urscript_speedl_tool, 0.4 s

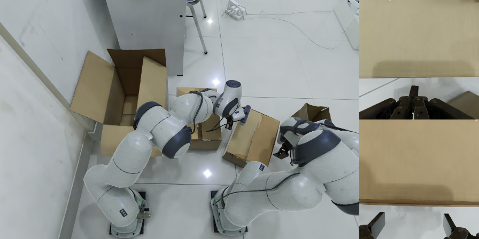R 575 1087 401, -20 98 10, 43 0 90, 88. L 323 1083 527, 16 97 -19, -43 -11 -90, 1. Camera 1165, 2 88 47, 100 -2 0

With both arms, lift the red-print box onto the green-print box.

speedl(in_tool([0.000, 0.000, 0.001, 0.00, 0.00, 0.00]), a=5) # right
rq_move(0) # right
speedl(in_tool([0.000, -0.001, 0.001, 0.00, 0.00, 0.00]), a=5) # left
rq_move(254) # left
